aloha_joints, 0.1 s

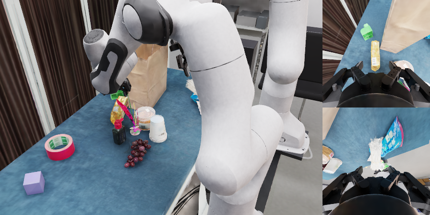R joints 7 10 -26 -129 9 103 -42, 364 -351 147, -51 27 -82, -46 -89 0, 85. L joints -11 25 -14 -116 -27 155 23, 595 -51 133, 15 -38 -91, -93 -37 0, 85. Camera -86 735 764, 42 -71 -57, -87 -49 -2
[-0.196, 0.434, -0.248, -2.027, -0.468, 2.711, 0.406, 1.00, 0.119, 0.178, -0.447, -2.256, 0.156, 1.804, -0.738, 1.00]

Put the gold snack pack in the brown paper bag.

[-0.191, 0.451, -0.255, -2.016, -0.482, 2.718, 0.425, 1.00, 0.119, 0.173, -0.447, -2.261, 0.155, 1.806, -0.737, 1.00]
